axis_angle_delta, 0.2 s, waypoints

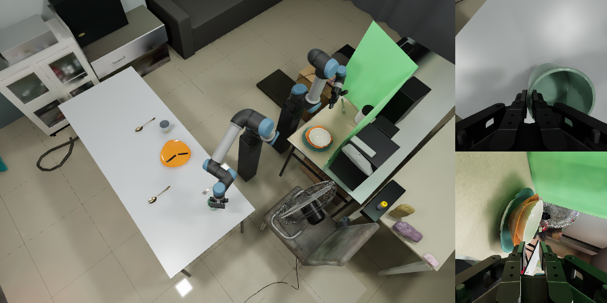R -257 -369 158, -46 82 -34, -41 14 90, 20. L -287 824 131, 2 2 -100, 71 71 3, 6. Camera -797 1162 2086, 35 -29 -89, -64 -77 -1

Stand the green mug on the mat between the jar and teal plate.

right position: 0.0 0.0 0.0; gripper: 1.9
left position: 0.0 0.1 0.3; rotation: 0.96 0.26 -0.07 0.3; gripper: 0.0
